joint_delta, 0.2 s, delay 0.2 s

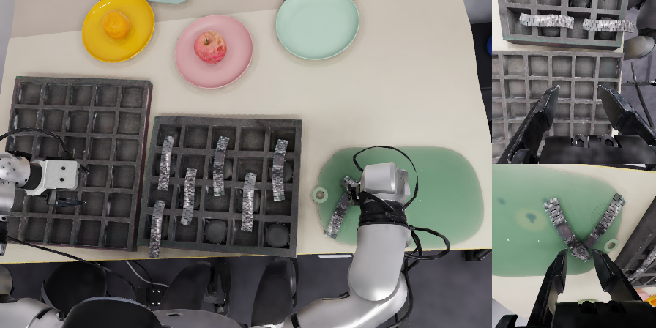R joints -90 -76 92 32 -95 -73 -30, 259 -304 55, 1 10 -99, -8 99 10, 37. L joints -79 85 -68 21 -26 0 -88, 276 254 126, -1 -34 -94, -100 0 1, 58. Camera 147 -203 867, 22 16 -96, 2 -99 -16

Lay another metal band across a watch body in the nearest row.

R467466625417325696315499 L500500500500500500500501
